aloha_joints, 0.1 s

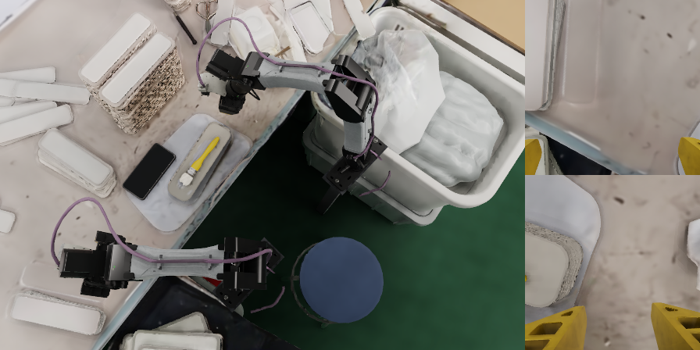R joints 21 104 78 -43 -2 -16, 388 -77 114, 33 16 -93, 59 -80 7, 42. L joints 43 82 72 -49 4 7, 267 466 204, 42 30 -86, 58 -82 0, 90. Camera -66 243 1260, 19 -19 -96, -72 -70 0
[0.753, 1.435, 1.252, -0.856, 0.068, 0.123, 0.95, 0.366, 1.812, 1.365, -0.746, -0.032, -0.276, 0.44]

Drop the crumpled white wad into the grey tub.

[0.753, 1.435, 1.252, -0.856, 0.068, 0.123, 0.95, 0.257, 1.809, 1.361, -0.653, 0.088, -0.121, 0.44]
